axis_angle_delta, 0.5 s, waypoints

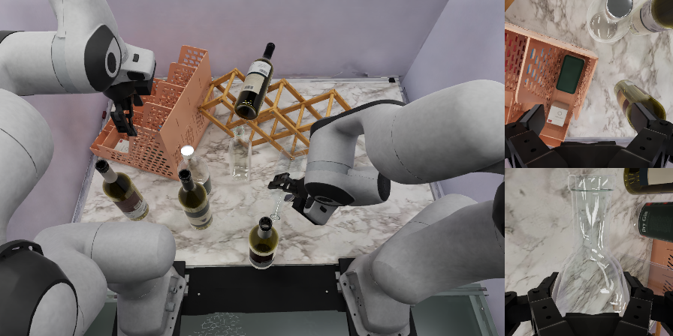R 231 -56 102, 32 57 -76, 29 70 65, 60. L 334 310 315, 1 0 -100, -100 0 -1, 85. Camera -165 40 935, 50 -2 -87, -2 -100 1

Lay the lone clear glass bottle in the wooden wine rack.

right position: 5.0 -1.1 -1.0; rotation: 0.53 -0.48 0.69 0.3; gripper: 2.0
